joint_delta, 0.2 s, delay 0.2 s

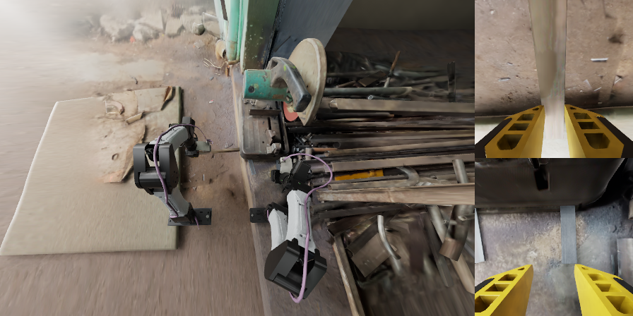R joints -26 55 24 -31 -13 -23, 210 -263 193, 50 0 -87, -1 -100 -1, 45. L joints 1 113 73 -50 0 85, 347 204 153, -1 1 -100, -100 -9 1, 21. Camera 39 -5 886, 35 -5 -94, -2 -100 4

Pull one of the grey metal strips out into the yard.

R424562507541466430499 L482525489541540476479
